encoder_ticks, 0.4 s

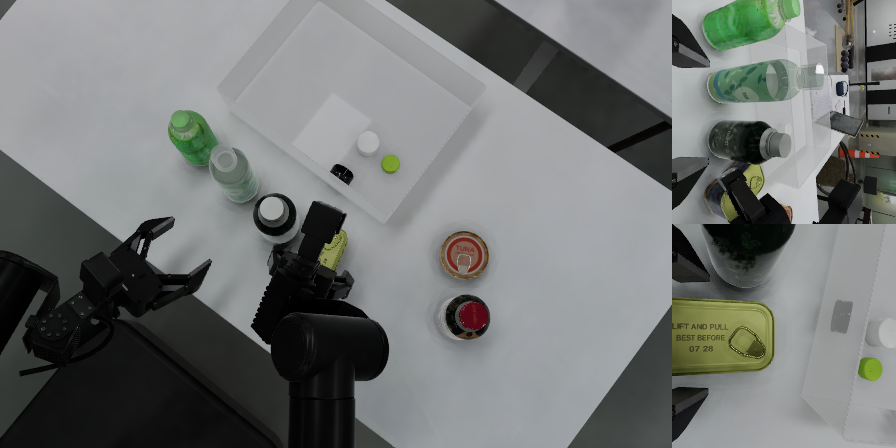R joints -33 -26 47 -82 -83 58 -47, 480 -112 35, 37 9 -93, 23 -97 0, 89. L joints -18 41 -78 -113 48 -1 62, 388 45 111, 89 -17 -42, -19 -98 0, 77. Camera 409 -205 1027, 14 11 -98, 61 -80 0
1672,1756,2587,1119,1103,2706,1518,89,1838,2513,1165,760,2597,2042,2756,77

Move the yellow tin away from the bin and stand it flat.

1668,1763,2595,1136,1117,2698,1534,89,1838,2513,1165,760,2597,2042,2756,77
